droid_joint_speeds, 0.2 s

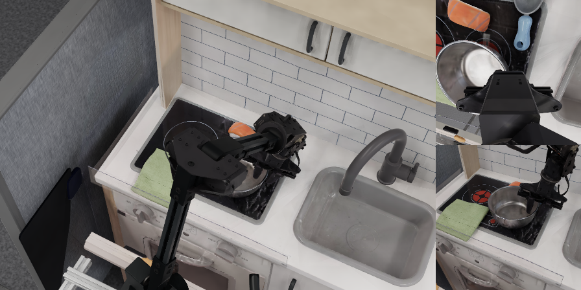R joints -14 19 19 16 56 -34, 316 -38 104, -3 20 -98, 19 -96 -21, 20. Camera -312 -254 1190, 49 25 -83, 47 -88 2

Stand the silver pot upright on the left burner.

[0.01, 0.00, 0.00, -0.03, -0.01, 0.02, 1.00]
